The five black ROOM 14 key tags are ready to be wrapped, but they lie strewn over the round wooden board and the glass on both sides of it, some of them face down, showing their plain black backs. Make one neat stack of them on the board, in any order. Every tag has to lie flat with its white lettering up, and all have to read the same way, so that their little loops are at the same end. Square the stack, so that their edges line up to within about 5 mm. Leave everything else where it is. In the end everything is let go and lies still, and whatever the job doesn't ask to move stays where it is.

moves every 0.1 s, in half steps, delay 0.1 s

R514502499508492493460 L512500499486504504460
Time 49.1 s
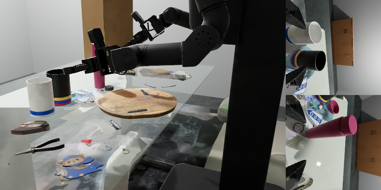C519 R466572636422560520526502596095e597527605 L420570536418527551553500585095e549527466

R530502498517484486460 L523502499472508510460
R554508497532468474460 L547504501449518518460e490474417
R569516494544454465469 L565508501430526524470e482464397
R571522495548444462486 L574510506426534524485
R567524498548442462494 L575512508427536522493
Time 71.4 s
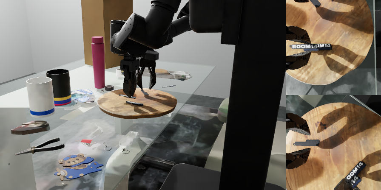C519 R503610589500600500404500473038e571517632 L485606552500600500458500409020e503525475

hold
hold
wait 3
R498508499 L515506492
R497514501 L530510487
R498516499 L541520483
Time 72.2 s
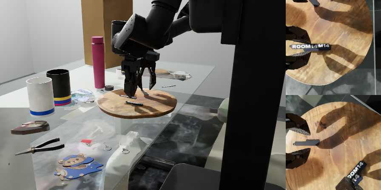C519 R503612589500600500403500474038e571517631 L488607551499600500458500409020e505526474

R499516497 L543524484
R499512497 L529522488
R502506496 L514516494
R500502496 L501508498
L501504498
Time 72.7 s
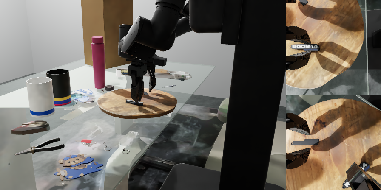C519 R502614589500600500403500474038e570518631 L494612549500600500458500409020e508527472

hold
hold
hold
R500500500500500500490 L500500500500500500519
R500500500500500500490 L500500500500500500519
R500502500500500500478 L500500500500500500514
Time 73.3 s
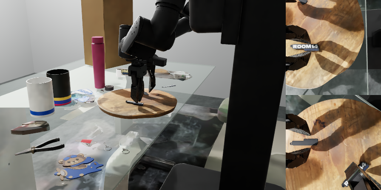C519 R502614589500600500404500474031e570518630 L494612549500600500458500409032e508527472

R500502500500500500483 L500500500500500500506
R500500500500500500488
R504500502500500500494
R504500502500500500495
R502500501500500500495
R502500501500500500505
hold
R501484498496494500500 L500484500505500498490
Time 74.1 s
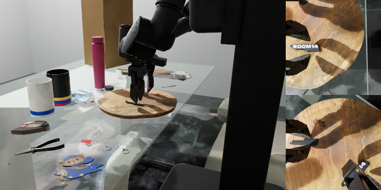C519 R502614588500600500404500474020e571517632 L494612549500600500458500409038e508526469

R503468495492486502500 L500468500510500494490
R499450493478462515500 L499448497530500487492
R499440488466442525500 L498436499549500481500
R505436503467444532500 L493436487551498477500
R505434498467450537500 L498436487551498477500
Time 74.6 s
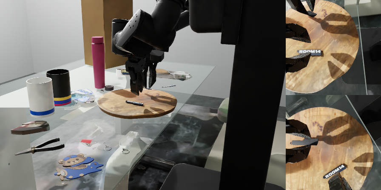C519 R504602581489596473422475442020e577507643 L496599551515594532461535415028e507520456

R512436491464456537500 L498438487551498477500
R510436485462462541500 L499440488551500477500
R512436486461472543500 L497442489551498477500
R515436481458478541500 L499444488552498476500
R519440474454484539500 L503446490552500476500
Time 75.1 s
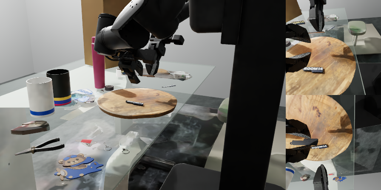C519 R508583573470568433463427442020e585495653 L497581551533560573474580446028e507512441

R519442469451490537500 L503448495550498475500
R520444463448494533500 L504448502550498475500
R520446459445498530500 L506450506552500476500
R512454457447500526500 L512454516546500477500
R510464456452500522500 L515460524540498481500
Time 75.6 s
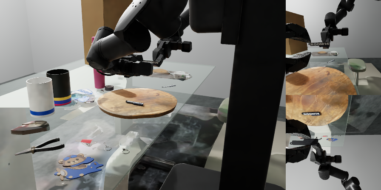C519 R512567564460516410493401485020e589497652 L499566552541511591495599491028e508512441

R502478462470500513500 L514476528521500491500
R497490467486500504500 L514492528
R493492483494500503500 L505490516
R497496494 L502492505
hold
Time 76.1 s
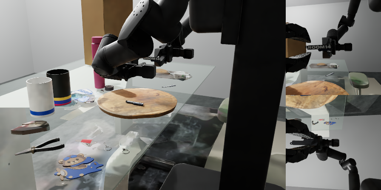C519 R512563558460500409499400500020e588503647 L502563557541501591499600500028e509516445

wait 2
L504498509501500498500
L508500518499500497500
L511500522
L513502523499500497500
L511500517
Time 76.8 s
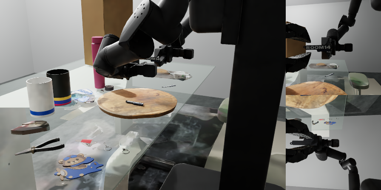C519 R512563558460500408500400500020e588503647 L503563561541501591501600499028e510517447

L507500508
L503500504501500498478
L504500502501500498478
L502502501500500500485
L502500501500500500494
